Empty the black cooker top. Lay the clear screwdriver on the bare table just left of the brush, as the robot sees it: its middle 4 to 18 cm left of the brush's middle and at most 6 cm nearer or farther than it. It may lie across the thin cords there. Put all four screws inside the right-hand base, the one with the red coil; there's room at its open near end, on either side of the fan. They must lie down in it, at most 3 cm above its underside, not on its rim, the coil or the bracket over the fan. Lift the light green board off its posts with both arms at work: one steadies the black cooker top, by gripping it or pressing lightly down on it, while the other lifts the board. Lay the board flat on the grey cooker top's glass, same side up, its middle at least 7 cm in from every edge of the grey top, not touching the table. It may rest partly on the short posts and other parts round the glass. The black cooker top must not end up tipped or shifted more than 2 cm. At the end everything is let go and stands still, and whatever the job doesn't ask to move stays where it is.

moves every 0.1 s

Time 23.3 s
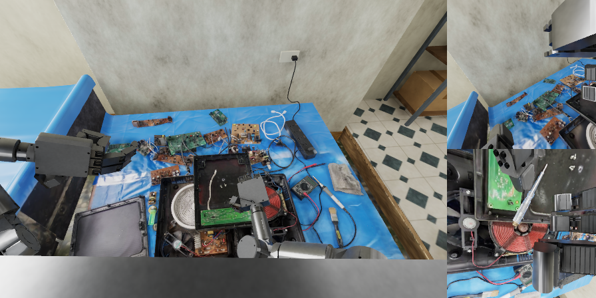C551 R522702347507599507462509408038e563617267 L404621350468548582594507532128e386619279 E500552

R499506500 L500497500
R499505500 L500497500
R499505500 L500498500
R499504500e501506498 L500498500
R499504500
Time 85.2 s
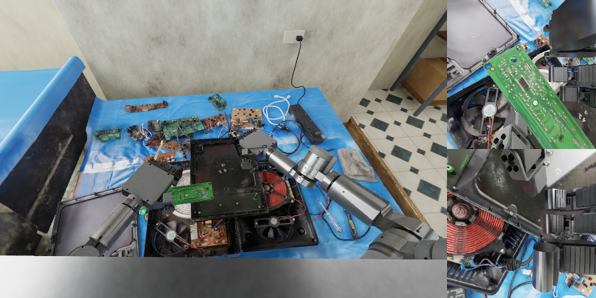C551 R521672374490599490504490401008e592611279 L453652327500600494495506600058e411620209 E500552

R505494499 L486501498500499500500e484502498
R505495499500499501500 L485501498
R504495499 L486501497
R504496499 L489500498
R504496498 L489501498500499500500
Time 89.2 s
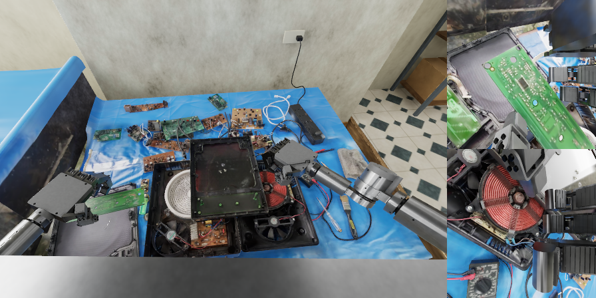C551 R546666355480598494520498402008e628614264 L398653319501600494485506599058e341593215 E500552

R507501494501498501500 L486503498501499501500
R507501494 L486503497
R507501494501499501500 L486503497
R505501495 L489503498
R505501495500499501500 L490505499
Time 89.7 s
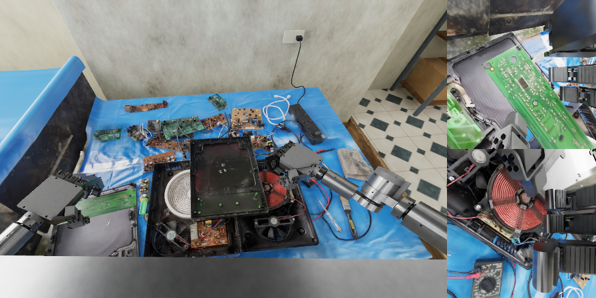C551 R550666352478597495523500403008e630615261 L391654318501600495484505599058e336586218 E500552

R507501494500498501500 L489507499500499500500
R508501494 L488508498
R507501494501499501500 L488508498
R507501494501498501500 L488507498
R507501493 L488507498500499501500
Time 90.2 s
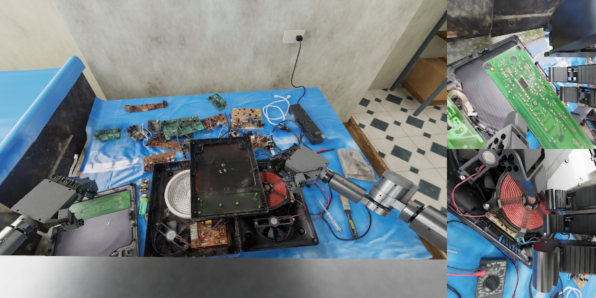C551 R553666349477597495525502403008e633614258 L385658318500600495483505598058e334583220 E500552

R508501494501499501500 L488508498
R508502493501498501500 L489510499
R508501493 L491511499
R509501493500498501500 L492511499e499499508
R509501492500498502500 L492511499e499499509
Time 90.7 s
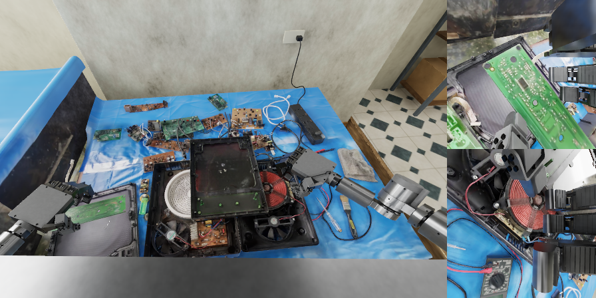C551 R558666345475597496528503404008e636614255 L380664316500600494482506598058e333582222 E500552

R508500493e502502491 L492510501
R508501493501499501500 L492511500
R505502495 L494508500
R505501495501499501500 L496508500
R507501494501498501500 L496512500e502504506
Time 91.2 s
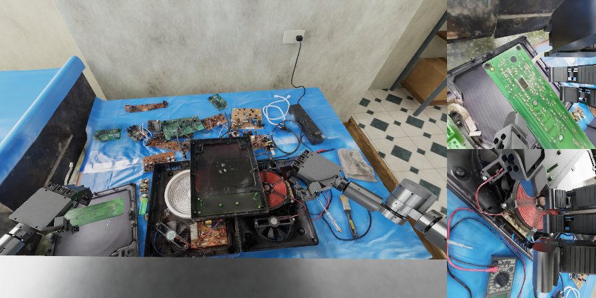C551 R561666343473596497530505405008e637614251 L377668316500600495482505598058e334584223 E500552

R508501493 L495514500e502504508
R509501493500498501500 L495512501
R509501493 L495512501
R508500493501498501500 L496513500
R505501495 L498509500
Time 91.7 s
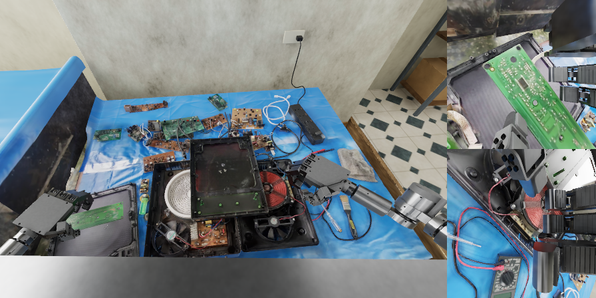C551 R565666339471596497533507406008e639613249 L374676315500600494482505598058e336586227 E500552

R505500495501499501500 L498508501
R507500493501499502500 L496511501
R508501493 L496512502
R508501493500498501500 L497511503
R508501494 L497511502
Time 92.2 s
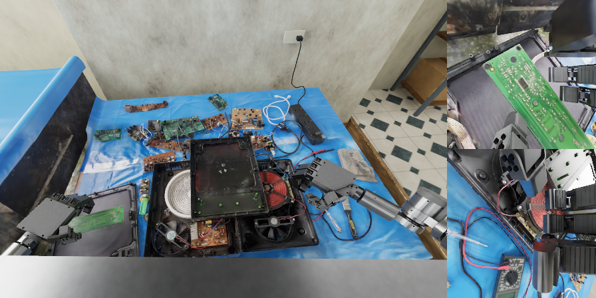C551 R569666336470595497535509407008e640613247 L372682315499600494482505598058e337587236 E500552

R507501495501499501500 L497510501
R506501495 L498509502
R505501495500499501500 L499508503
R505501495500498501500 L499507503e506502526
R505500496 L498506502e507502526
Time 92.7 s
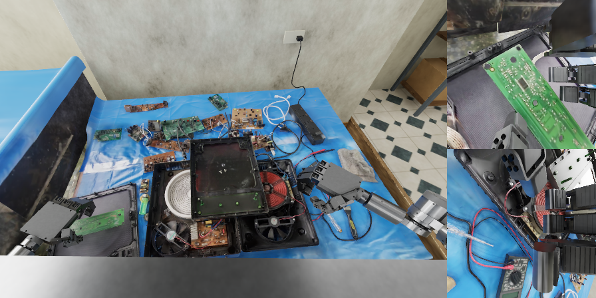C551 R572667333468595497537510408008e641612245 L370687314499600494482506598058e340588248 E500552

R504500497 L499504504
R504500497501499501500 L499505502
R503501497 L499505501
R503501498 L499505501
R503500498e504509494 L499504502e499505507
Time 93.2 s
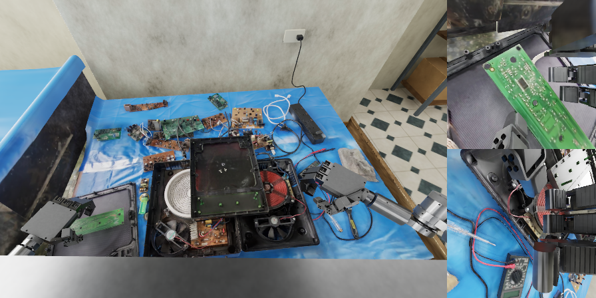C552 R577670331467594498538511408008e645617243 L372693315499600495482505598058e344594255 E500552

R503502498 L498506501
R502501498 L500504501
R501501498500499500500 L500504500
R502501498 L500503500
R502500499 L499503501
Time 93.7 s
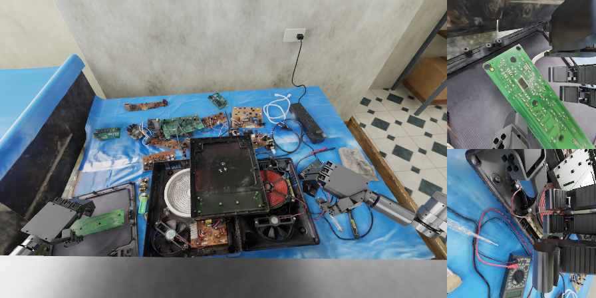C552 R578669330467594497538511408008e645617242 L372694315499600495482505598058e346594258 E500552

R501501499e504508496 L499503501e496503503
R501503499501500501500 L498504501
R502501498 L499502500
L500502500
R502501499 L500503500
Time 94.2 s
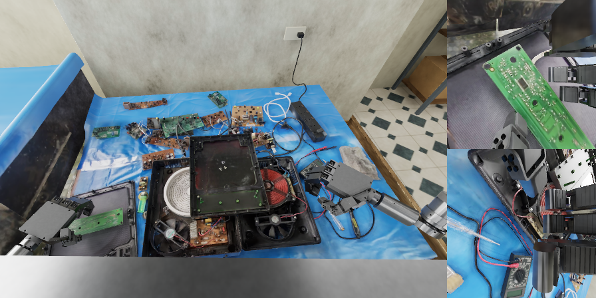C551 R577664332467594498538512408008e644613243 L370690318499600495483505598058e344590263 E500552

R502501499 L499503501
R501500499500499500500 L499503500
R501500499e505506499 L499503500e497503503
R501501499e505507497 L499503500e497503503
R501502499 L499503501
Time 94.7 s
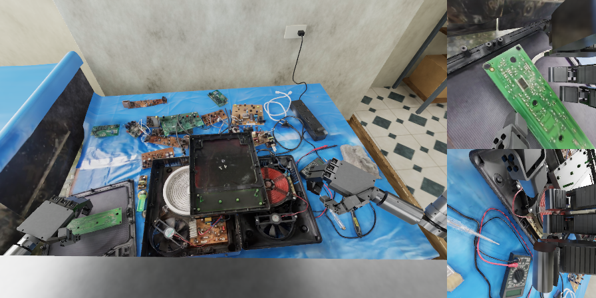C552 R572660329466594498540512409008e641611241 L364687312500600495481505598058e339588257 E500552

hold
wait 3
L500501500
L500502500
L500503500
L500503500
